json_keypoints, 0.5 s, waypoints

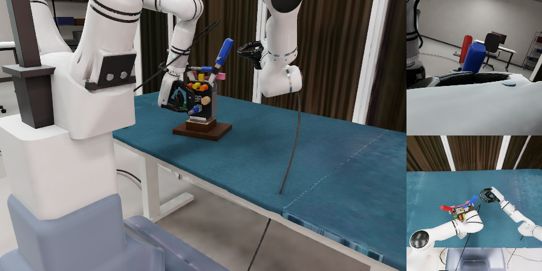R 496 -60 285, -22 97 14, 95 18 27, 0, tips -6 103 108, -25 105 143, -24 69 86, -40 74 73, -55 78 62. L 391 44 107, 68 -30 -67, -36 66 -66, 23, tips -13 96 118, 3 119 149, 10 72 83, 28 75 80, 45 79 71. Camera -314 -648 377, 70 63 -35, 67 -74 0
{"right": {"points": [522.7, -175.7, 268.6, 486.7, -61.6, 282.1, 505.6, -58.0, 287.6], "thumb": [-6.0, 102.8, 108.4], "index": [-24.7, 105.3, 143.0], "middle": [-23.9, 68.8, 86.0], "ring": [-39.5, 74.4, 73.4], "little": [-55.3, 77.5, 62.0]}, "left": {"points": [308.6, 79.9, 187.1, 383.0, 58.4, 93.0, 398.3, 30.2, 121.2], "thumb": [-12.6, 95.9, 118.3], "index": [3.1, 118.6, 149.4], "middle": [10.2, 72.4, 83.2], "ring": [28.4, 75.2, 79.9], "little": [45.0, 79.5, 70.7]}}

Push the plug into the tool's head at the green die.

{"right": {"points": [522.3, -175.8, 268.4, 486.4, -61.7, 282.0, 505.3, -58.1, 287.4], "thumb": [-6.2, 102.6, 108.8], "index": [-24.6, 105.1, 142.9]}, "left": {"points": [252.6, 52.2, 164.2, 348.3, 35.9, 92.8, 356.0, 24.2, 109.0], "thumb": [-13.6, 99.2, 110.5], "index": [3.0, 108.7, 145.9]}}
